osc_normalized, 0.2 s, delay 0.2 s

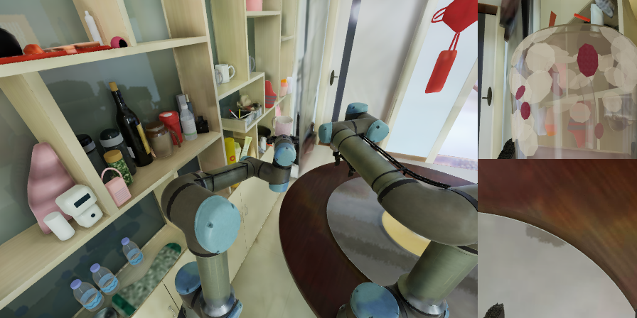R 514 -311 353, 0 0 -100, 90 44 0, 88. L 581 -19 501, 97 3 -25, -3 100 1, 79. Camera -338 -2 977, 82 19 -55, 17 -98 -9

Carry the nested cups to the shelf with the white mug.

[0.000, 0.000, 0.000, 0.000, 0.000, 0.000, -1.00, 0.074, 0.153, 0.241, 0.001, 0.009, 0.176, 0.12]
